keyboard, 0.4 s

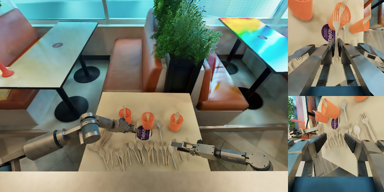R 180 752 295, -67 63 39, 65 76 -10, 55. L -48 760 393, 49 83 28, 87 -50 -5, 8. Base. Camera 916, 0 75 66, 100 0 0

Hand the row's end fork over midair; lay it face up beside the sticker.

R> d47 f39 k4 q1 l22 z2 L> a27 f43 w20 i4 q4 j21 x8
